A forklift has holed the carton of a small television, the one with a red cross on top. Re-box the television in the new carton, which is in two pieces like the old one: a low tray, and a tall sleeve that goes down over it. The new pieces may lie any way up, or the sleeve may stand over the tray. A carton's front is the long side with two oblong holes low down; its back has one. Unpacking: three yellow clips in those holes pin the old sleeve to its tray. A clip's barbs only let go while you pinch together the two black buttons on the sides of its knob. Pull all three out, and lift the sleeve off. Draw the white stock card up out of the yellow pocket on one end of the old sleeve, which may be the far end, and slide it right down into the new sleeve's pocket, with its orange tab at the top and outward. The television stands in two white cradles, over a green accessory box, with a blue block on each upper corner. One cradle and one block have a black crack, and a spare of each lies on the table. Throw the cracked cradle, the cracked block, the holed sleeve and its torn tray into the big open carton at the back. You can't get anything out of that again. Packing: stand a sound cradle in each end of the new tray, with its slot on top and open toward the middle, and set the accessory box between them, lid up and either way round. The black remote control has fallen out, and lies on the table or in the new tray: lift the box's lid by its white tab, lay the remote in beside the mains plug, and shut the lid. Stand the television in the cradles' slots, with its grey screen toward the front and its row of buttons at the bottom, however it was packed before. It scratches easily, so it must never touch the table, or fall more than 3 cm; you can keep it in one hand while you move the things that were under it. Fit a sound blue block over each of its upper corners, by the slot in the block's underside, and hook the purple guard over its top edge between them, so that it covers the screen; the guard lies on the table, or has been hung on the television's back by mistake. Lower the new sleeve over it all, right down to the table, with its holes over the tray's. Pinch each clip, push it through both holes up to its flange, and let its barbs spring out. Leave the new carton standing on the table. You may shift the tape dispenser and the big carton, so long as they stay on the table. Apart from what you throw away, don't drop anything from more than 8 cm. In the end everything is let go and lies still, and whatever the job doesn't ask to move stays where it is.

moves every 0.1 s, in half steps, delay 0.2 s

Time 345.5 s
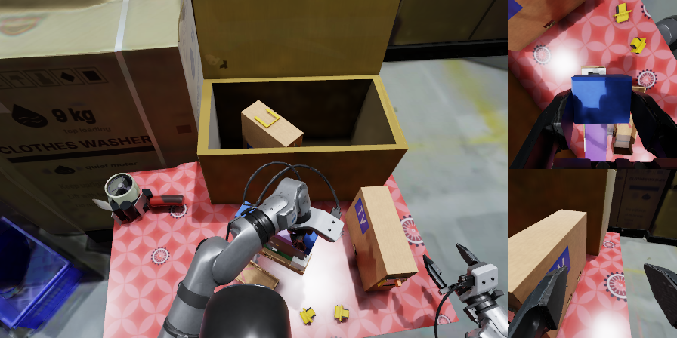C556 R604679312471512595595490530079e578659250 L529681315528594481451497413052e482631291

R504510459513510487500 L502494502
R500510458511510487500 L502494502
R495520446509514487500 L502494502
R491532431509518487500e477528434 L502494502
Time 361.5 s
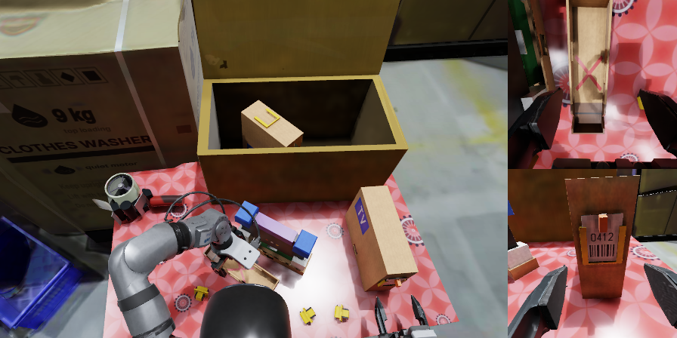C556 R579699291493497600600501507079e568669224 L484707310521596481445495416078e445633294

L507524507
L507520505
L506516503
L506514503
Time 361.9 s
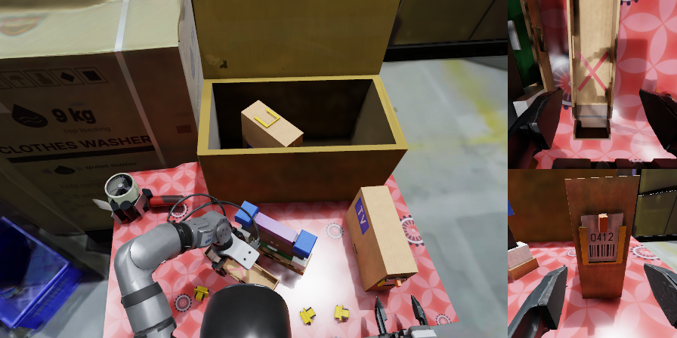C556 R579699291493497600600501507079e568669224 L484712312521596482445497417078e446636295

L506512501502502500500
L506512501
L506512501
L506510501
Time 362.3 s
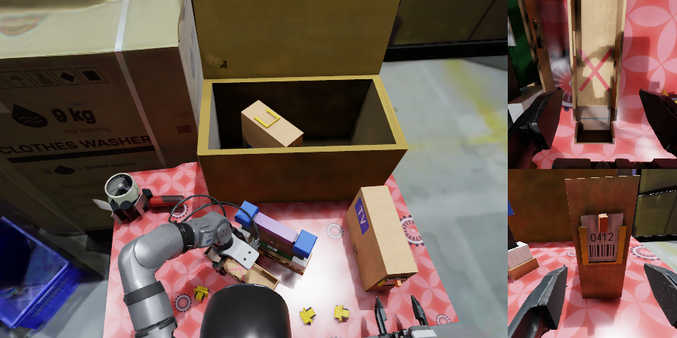C556 R579699291493497600600501507079e568669224 L484715313520596483445497417078e447638296

L506504499
L508500495
L508500495
L508500495
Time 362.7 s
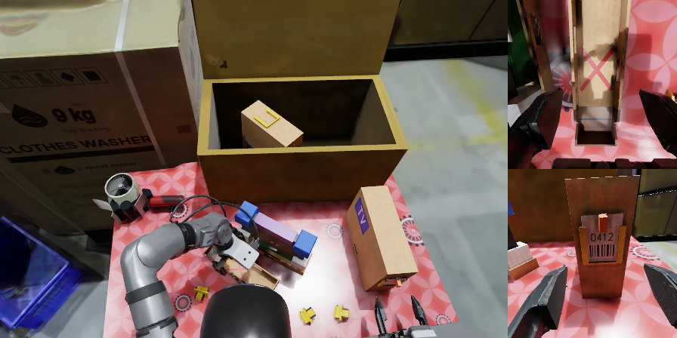C556 R579699291493497600600501507079e568669224 L483716313520597484445497417078e447639297

L508500495
L508500495
L507500493
L508498495
L506498495
L506498497
L506498497
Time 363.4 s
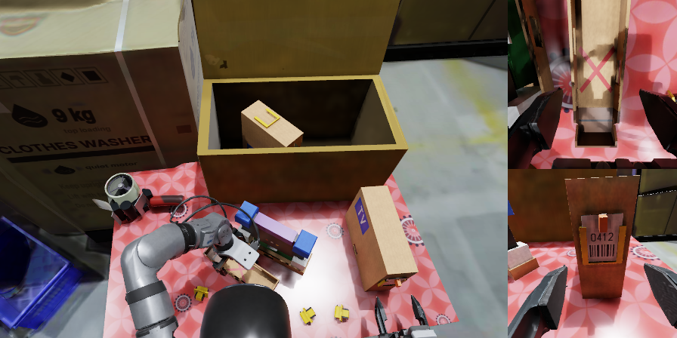C556 R579699291493497600600501507079e568669224 L484716313520597483445497417078e447639297

L506498497
L506498497
L506498497
L504498498
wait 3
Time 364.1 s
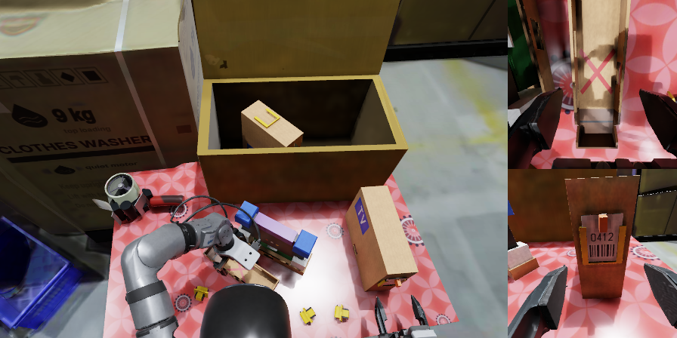C556 R579699291493497600600501507079e568669224 L484716313520596483444497417078e448639297

L508516497
L512528497
L512526499
L506522503
L504520502
L504520502
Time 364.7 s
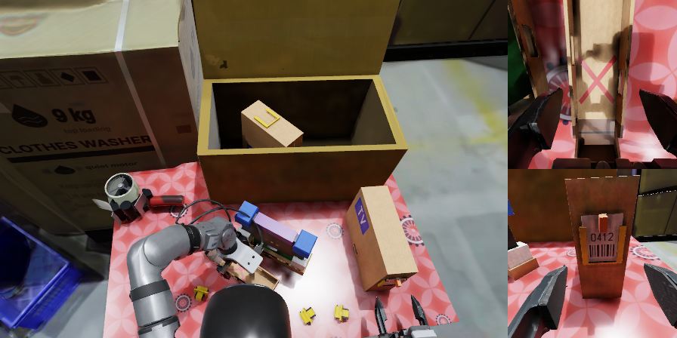C556 R579699291493497600600501507079e568669224 L486720312520596482444497417078e449642298

L502516502
L500516502
L500516502
L500510502
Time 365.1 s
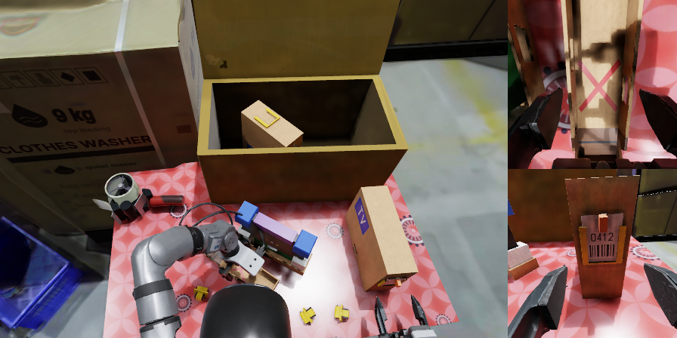C556 R579699291493497600600501507079e568669224 L487723311521596483444497417078e450644299

L500510502
L500512502
L498510502502500500460
L496504504502500500460
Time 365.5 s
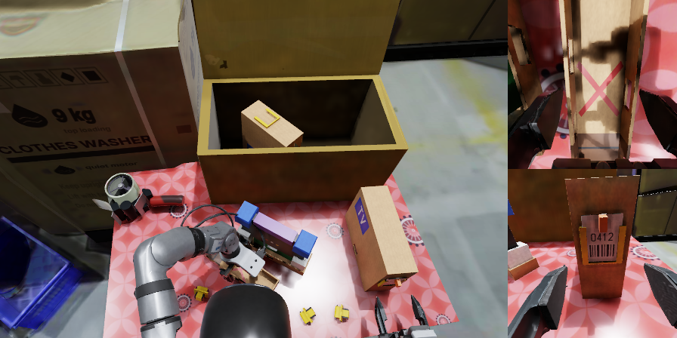C556 R579699291493497600600501507079e568669224 L488725311521596483444497417078e451645299

L496500502502500500460
L496500502502500500460
L496502502502500500460
L496502502500500502460
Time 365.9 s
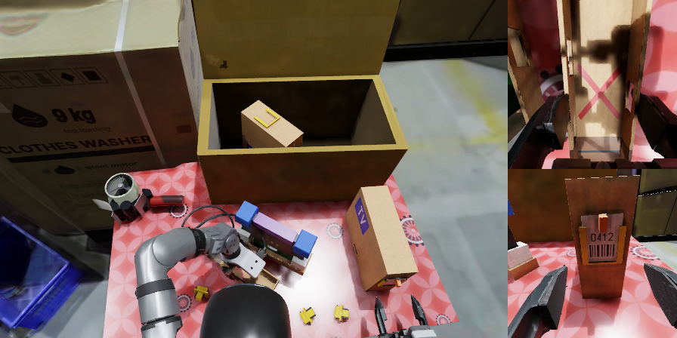C556 R579699291493497600600501507079e568669224 L488726311521596483444498417062e451646299

L496502502
L496500502
L496500500
L496502500
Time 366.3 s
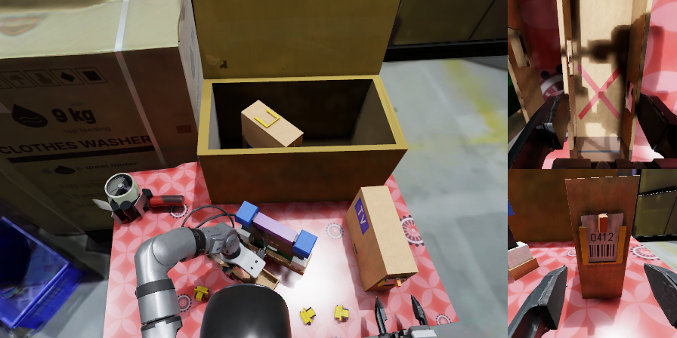C556 R579699291493497600600501507079e568669224 L488726311521596483443498418062e451645299

L496502502
L496502500
L496500500
L496500500
L496502500
L496500500
L496500502
L496502500
L496502500
L496500502
L496500502
L496500500
L496502502
L496502502
L496500502
L496500500
L496502502
L496502502
L496500500
L496500500
L496502500
L496474502
L496446502
L496428498501496494490
L495430494503490486490
L495426492504486480490
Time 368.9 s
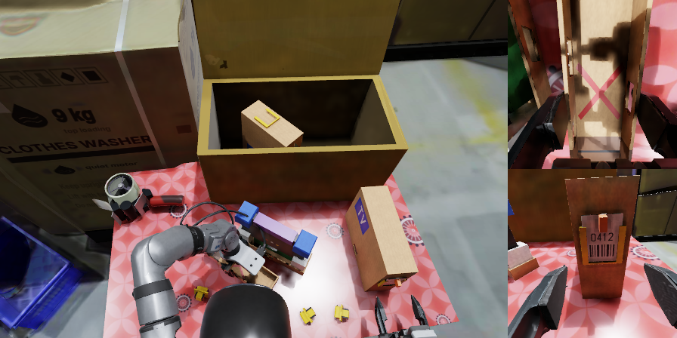C556 R579699291493497600600501507079e568669224 L487720312521597485443500418062e449642298

L497418494506484475490
L500408500507482473490e435476450
L500402504509482471490e437484448
L503394512513482471490
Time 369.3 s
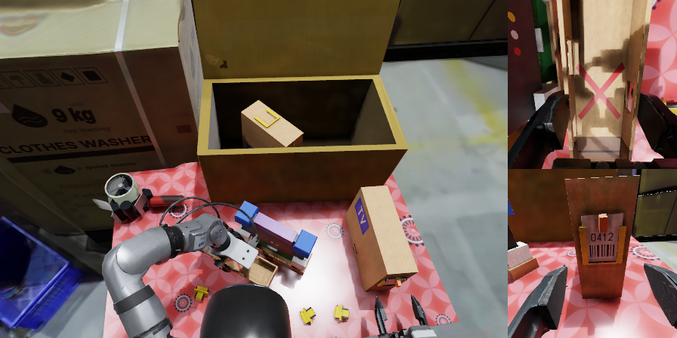C556 R579699291493497600600501507079e568669224 L486706313533594492452510413062e441634291

L506390520515482470490
L511394527513478469490
L509398535513476469490
L512400545515474468490
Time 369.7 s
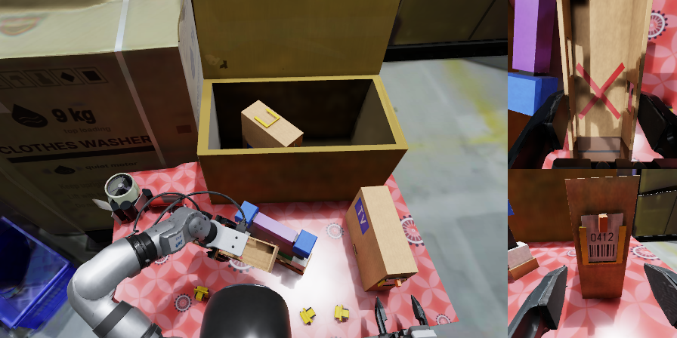C556 R579699291493497600600501507079e568669224 L486687317550587506467525409062e431631282

L509398553515472468490e489502487
L511398555515470466490e493504495
L510394559517470464490
L512394559517470464490
